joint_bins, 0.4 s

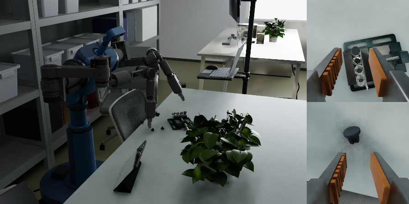R joints 33 110 -47 -94 -94 -140, 380 -67 41, 0 -9 -100, 45 -89 8, 23. L joints -46 98 -60 -71 93 -86, 512 138 149, 46 18 -87, 34 -94 -1, 27. Camera 988 -1676 805, -32 88 -34, 94 34 0

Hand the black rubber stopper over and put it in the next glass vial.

127 134 137 125 128 107 84 128 128 128 128 128 128 100
